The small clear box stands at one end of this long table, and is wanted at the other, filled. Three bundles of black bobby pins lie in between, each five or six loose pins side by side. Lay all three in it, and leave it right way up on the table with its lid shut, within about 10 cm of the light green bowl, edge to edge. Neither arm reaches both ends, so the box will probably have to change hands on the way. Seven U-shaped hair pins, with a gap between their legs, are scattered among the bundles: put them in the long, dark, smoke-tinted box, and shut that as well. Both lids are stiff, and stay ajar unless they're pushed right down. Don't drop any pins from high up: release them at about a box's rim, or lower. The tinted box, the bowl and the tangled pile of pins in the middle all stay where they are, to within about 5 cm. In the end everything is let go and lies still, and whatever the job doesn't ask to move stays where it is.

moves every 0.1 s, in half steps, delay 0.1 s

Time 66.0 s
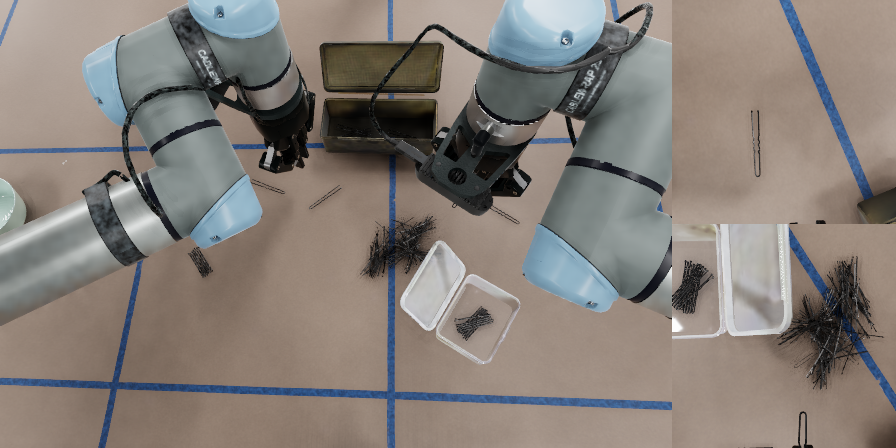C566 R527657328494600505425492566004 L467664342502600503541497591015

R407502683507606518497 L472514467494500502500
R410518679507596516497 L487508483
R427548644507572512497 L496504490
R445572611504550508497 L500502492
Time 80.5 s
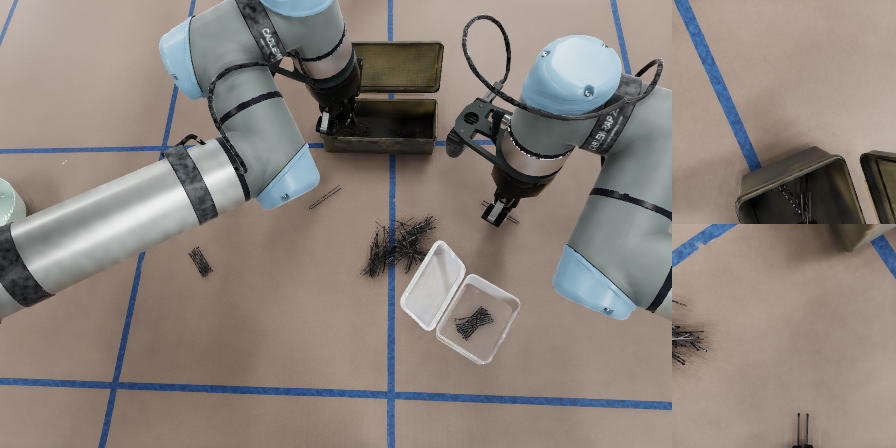C566 R545678325500600500561500579004 L488668363510599514538483591009

L504504500
hold
hold
hold
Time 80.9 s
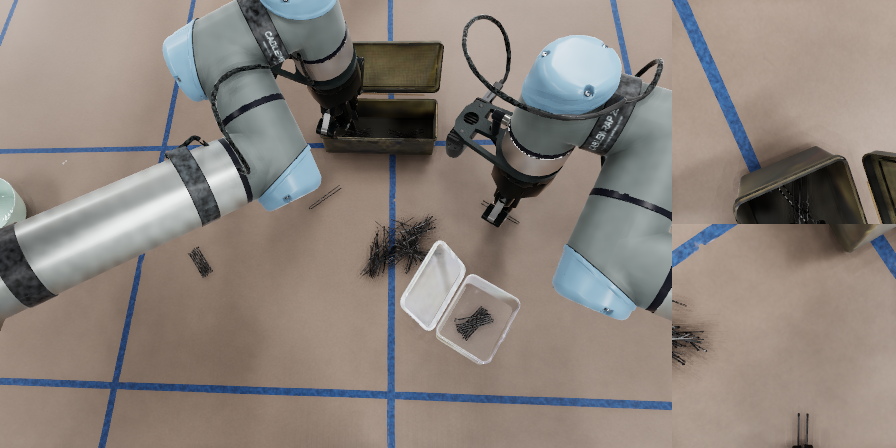C566 R545678325500600500561500579004 L488669363510599514538483591015

hold
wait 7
R498472502 L494470496
R496446504 L490442492
R489396513504494502496 L441422485498510502510
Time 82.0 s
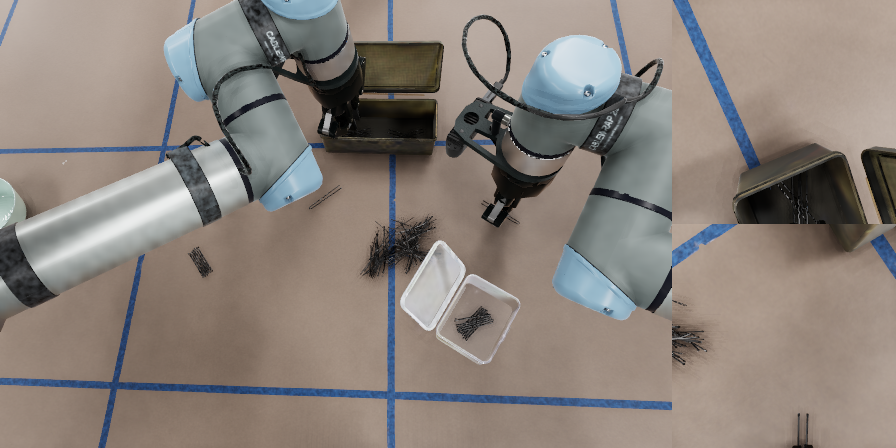C566 R544678325500600500561500579004 L489668363510598514538483591015

R481356523506490504496 L391412483496518504510
R456338546510484506496 L354424453494528508510
R435334567512480507496 L330442426492534510510
R407366597514478507496 L329464390492538510500
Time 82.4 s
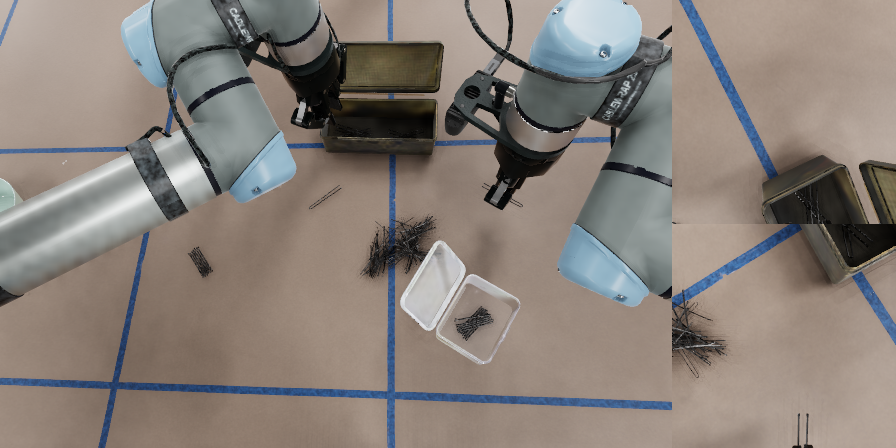C566 R542664328499600502558499581004 L479659360510599512545485588024

R384398618516476507496 L331480364492540510500
R366440635516476507496 L344496343492542510500
R359474647516476507496 L354510329492542510500
R365522641516476507496 L369526316492542510500
